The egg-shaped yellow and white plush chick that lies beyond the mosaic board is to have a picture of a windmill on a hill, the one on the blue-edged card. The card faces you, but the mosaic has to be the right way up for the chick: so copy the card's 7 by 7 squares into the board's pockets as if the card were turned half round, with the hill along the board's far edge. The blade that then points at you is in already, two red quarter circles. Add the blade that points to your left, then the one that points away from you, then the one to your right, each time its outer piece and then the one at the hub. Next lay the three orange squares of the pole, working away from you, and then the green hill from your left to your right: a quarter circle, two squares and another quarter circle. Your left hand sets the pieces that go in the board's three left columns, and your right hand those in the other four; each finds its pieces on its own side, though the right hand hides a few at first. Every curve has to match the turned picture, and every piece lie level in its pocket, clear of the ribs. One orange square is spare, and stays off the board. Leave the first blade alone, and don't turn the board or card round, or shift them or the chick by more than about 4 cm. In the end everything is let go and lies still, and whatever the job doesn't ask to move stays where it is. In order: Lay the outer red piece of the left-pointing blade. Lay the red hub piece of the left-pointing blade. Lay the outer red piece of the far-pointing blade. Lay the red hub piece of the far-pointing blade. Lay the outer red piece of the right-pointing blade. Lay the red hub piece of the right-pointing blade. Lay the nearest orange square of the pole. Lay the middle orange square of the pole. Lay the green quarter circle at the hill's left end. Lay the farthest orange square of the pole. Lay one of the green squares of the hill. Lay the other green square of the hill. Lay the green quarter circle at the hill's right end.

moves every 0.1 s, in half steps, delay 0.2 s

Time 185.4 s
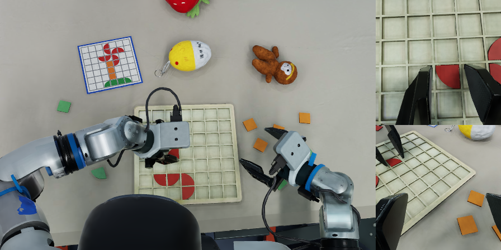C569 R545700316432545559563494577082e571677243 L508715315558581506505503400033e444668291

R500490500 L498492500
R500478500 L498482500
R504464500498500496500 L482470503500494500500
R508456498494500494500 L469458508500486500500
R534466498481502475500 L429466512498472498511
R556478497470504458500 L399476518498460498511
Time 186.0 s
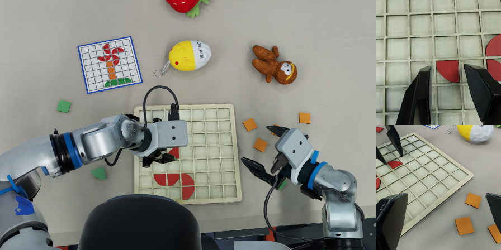C569 R545696316433547558563493578082e573674244 L506713316557582507507503400033e441666290

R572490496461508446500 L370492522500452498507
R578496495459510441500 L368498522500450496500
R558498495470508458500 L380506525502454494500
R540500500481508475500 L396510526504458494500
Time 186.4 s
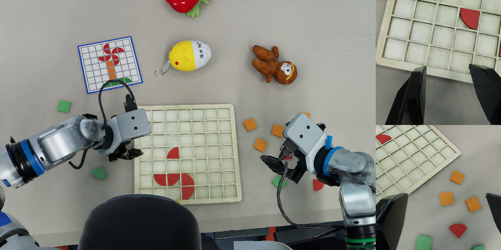C569 R555693316451573548561489578082e579662248 L485712319552583520532503405043e430663282

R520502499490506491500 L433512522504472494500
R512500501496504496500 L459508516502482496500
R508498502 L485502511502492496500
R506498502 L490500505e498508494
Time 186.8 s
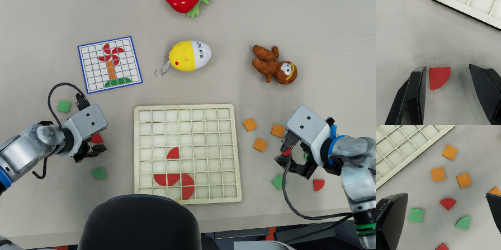C569 R561693315464584540561489579082e581654253 L468715322548582532552503415044e422662273

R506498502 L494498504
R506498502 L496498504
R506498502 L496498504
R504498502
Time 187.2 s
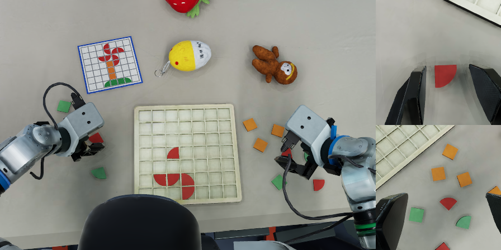C569 R561693315464584540561489578082e581654253 L467715323548581534555502416044e422663272

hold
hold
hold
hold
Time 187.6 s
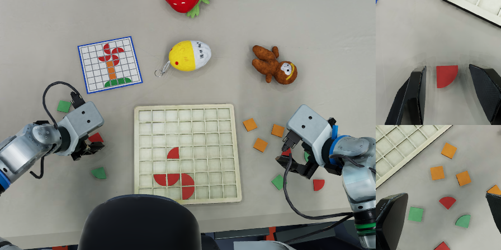C569 R561693315464584540562489578082e581654253 L467715324548581534555503416044e422663272

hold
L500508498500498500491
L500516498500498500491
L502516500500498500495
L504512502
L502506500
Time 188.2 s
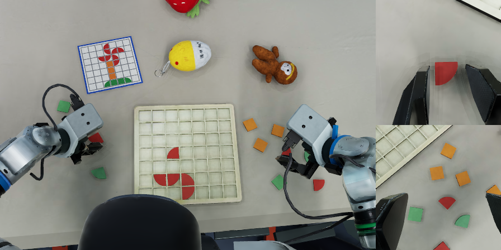C569 R561693315464584540562489578082e581654253 L466716323547581534556502417036e422663271

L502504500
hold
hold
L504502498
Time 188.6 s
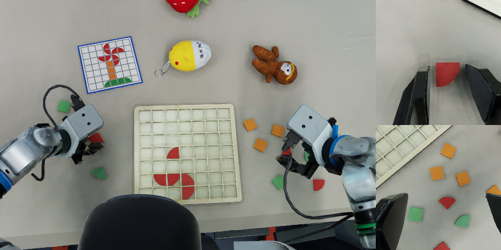C569 R561693315464584540562489578082e581654253 L466717323547581534556502417036e422664272

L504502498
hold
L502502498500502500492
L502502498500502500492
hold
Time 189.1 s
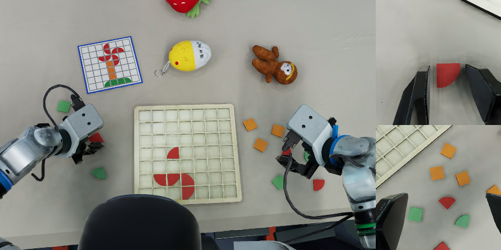C569 R561693315464584540562489578082e581654253 L467717323547581535556503417034e422664272

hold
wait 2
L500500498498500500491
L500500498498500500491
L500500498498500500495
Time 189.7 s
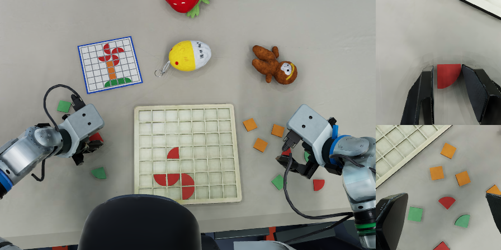C569 R561693315464584540562489578082e581654253 L467717324547581535556503417027e422664272

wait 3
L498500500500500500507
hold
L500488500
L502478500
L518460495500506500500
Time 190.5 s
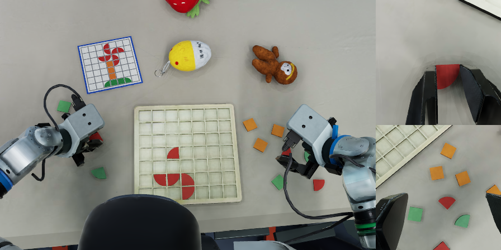C569 R561693315464584540562489578082e581654253 L467717323547581534555503417024e422664272

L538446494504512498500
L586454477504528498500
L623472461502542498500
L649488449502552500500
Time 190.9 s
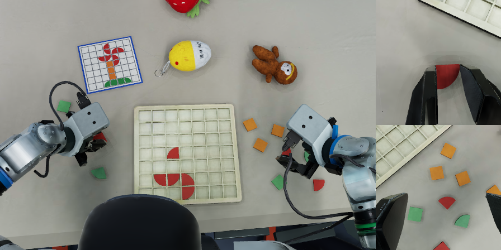C569 R561692315464584540562489578082e581654253 L471712321549582530550502414024e423663274

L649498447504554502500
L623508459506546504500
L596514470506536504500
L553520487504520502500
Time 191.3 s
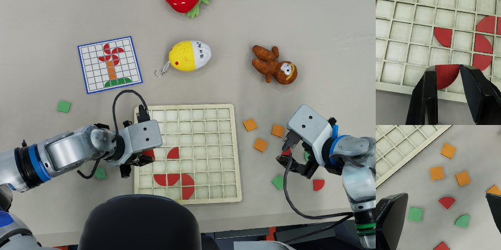C569 R561692315464584540562489578082e581654253 L498709311558581512520500402024e433666284

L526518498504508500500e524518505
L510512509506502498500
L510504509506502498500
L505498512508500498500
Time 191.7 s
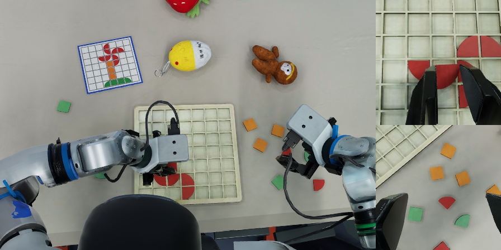C569 R561692315464584540562489578082e581654253 L507714307557582505508500400024e442669289

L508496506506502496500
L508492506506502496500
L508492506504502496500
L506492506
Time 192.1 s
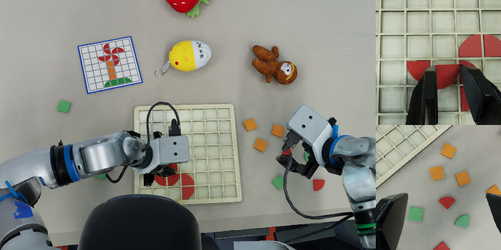C569 R561692315464584540562489578082e581654253 L507715308556582505508501400024e442670288

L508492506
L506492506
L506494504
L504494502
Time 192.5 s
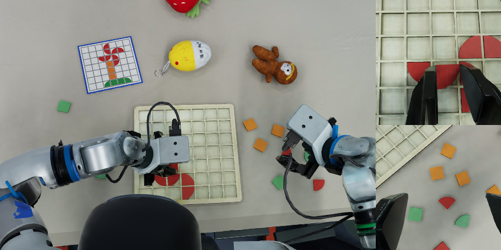C569 R561692315464584540562489578082e581654253 L508715308557582505507501400024e442670288

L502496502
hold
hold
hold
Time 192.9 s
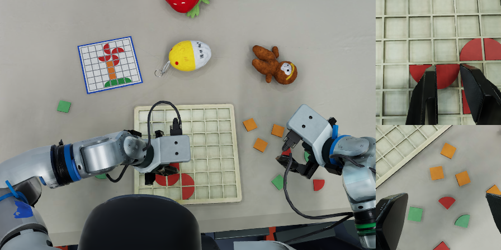C569 R561692315464584540562489578082e581654253 L508714308558582506507502400024e442670289

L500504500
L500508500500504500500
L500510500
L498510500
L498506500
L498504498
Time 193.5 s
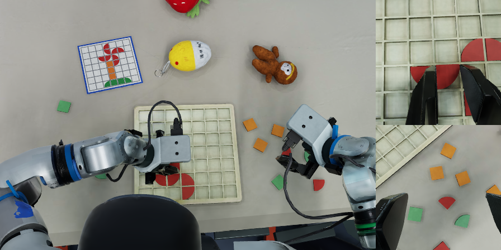C569 R561692315464584540562489578082e581654253 L509715308558581506506503400024e442670289

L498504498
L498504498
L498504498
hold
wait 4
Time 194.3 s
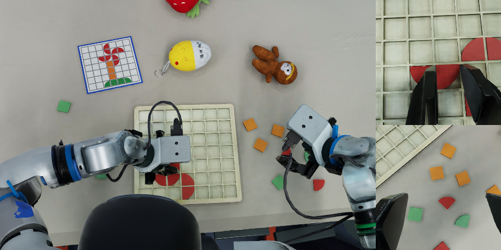C569 R561692315464584540562489578082e581654253 L508715308558581506505503400024e442670288

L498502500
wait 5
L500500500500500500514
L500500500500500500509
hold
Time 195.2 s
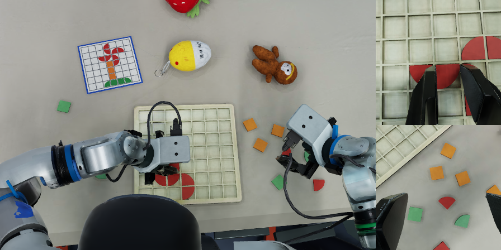C569 R561692315464584540562489578082e581654253 L508715308558581506505503400026e442670288

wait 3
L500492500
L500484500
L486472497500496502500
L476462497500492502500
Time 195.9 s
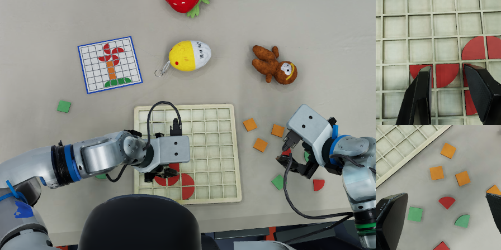C569 R561692315464584540562489578082e581654253 L508715308558582506505503400033e442670288

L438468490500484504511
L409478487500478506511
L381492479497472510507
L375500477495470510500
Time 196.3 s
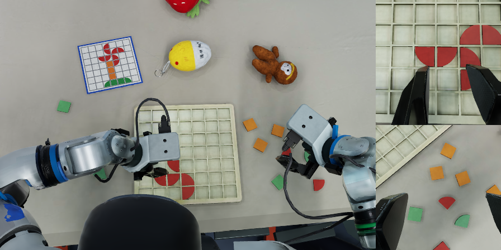C569 R561692315464584540562489578082e581654253 L499711308554583510513504401040e436667285

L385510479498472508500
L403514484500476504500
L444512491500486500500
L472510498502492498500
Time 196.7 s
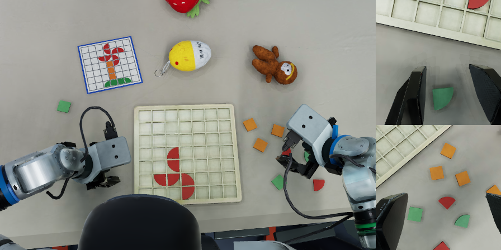C569 R561692315464584540562489578082e581654253 L475713304544588517532503405044e422661273

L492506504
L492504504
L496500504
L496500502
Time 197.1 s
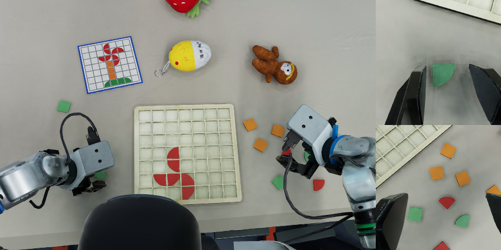C569 R561692315464584540562489578082e581654253 L470715303544588519536502407044e419659267

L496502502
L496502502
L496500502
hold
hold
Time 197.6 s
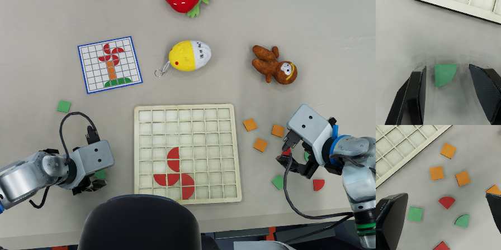C569 R561692315464584540562489578082e581654253 L470715304544587520537503407044e419659267

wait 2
R504504496500506500463
R510508495502512502463
R533524480502538502477
R552536467504560502495
R573550456508584502500
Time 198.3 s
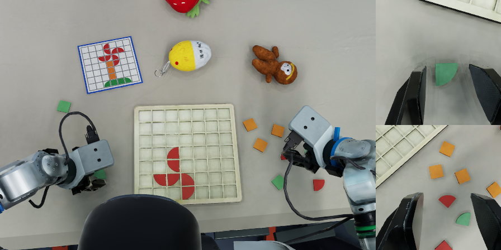C569 R563694314466584542566490574049e580656250 L470715304544588520537503407044e419659267

R583556451510594501500
R579562451506590498500
R573564452504580496500
R550550467500552496500
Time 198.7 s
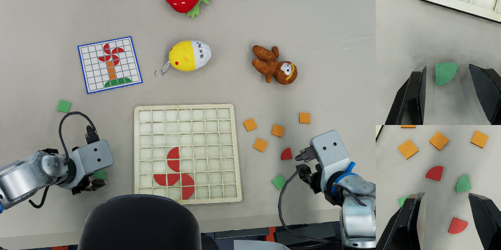C569 R575703307488580558594491532046e575669240 L470715304544588520537503407044e419659267

R529534480500528496500
R513516491498510496500
R500512494
R496508496
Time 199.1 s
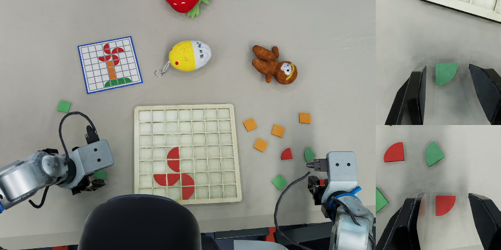C569 R583711302508579561599490501046e568678236 L470715304544588520537503407044e419659267

R494508496
R496508494
R494506496
R496504496
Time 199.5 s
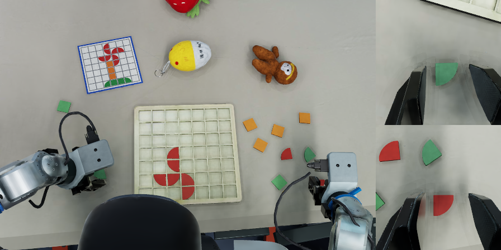C569 R584711302509579560599489500046e567678236 L470715304544588520537503407044e419659267

R498502498
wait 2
R500506498500500500490
R502512498500502500490
R504518500500502500495
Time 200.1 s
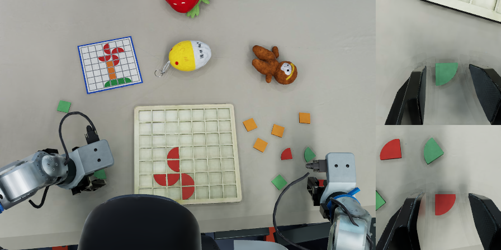C569 R583712302508580560599489500044e567678235 L470715304544588520537503407044e419659267

R506524498
R504522500
R502516500
R502510500
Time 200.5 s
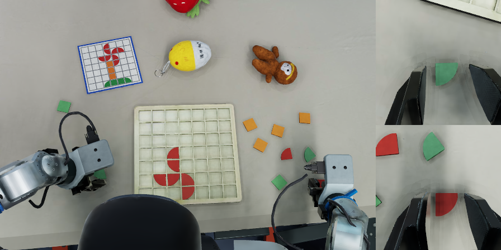C569 R583715302509580560599489500037e566679235 L470715304544588520537503407044e419659267

R502504500
hold
R502504498
R502504498500502500491
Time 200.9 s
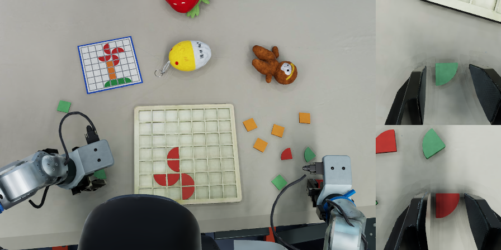C569 R583716302509579560599489500037e566679235 L470715304544588520537503407044e419659267

R502504498500502500491
R502504496498502500487
R500504498498500500491
R498504498498500502495
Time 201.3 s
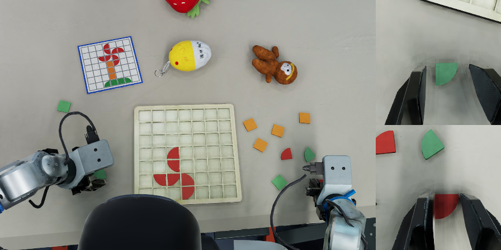C569 R584716302510579561599488499027e565679235 L470715304544588520537503407044e419659267

R498504498
R496492498
R494480498498498502500
R472460502500480500506
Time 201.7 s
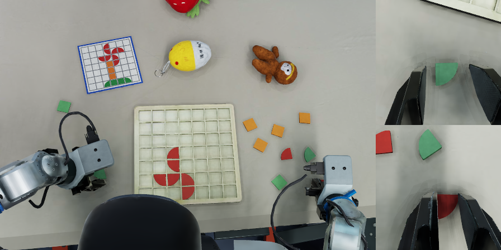C569 R584716302510579560599488499024e566679235 L470715304544588520537503407044e419659267

R449444511504464500500
R409452519506434500500
R377468521506412502500
R350484523506396502500
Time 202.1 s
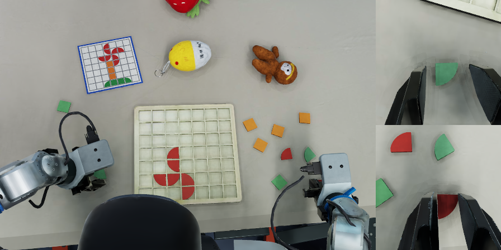C569 R579711301502581559599488512024e569675235 L470715304544588520537503407044e419659267

R342490525506392502500
R342494521504390500500
R343496517504390502500
R349502509500394502500
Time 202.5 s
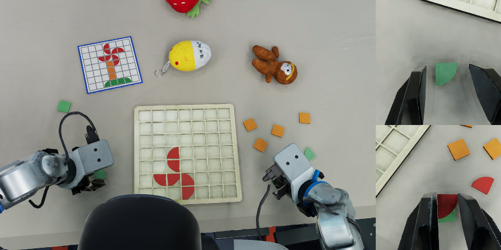C569 R555708305467580550574489566024e574668240 L470715304544588520537503407044e419659267

R358510504498398502500
R384518497496416500500
R409530489492432498500
R447532489494458498500
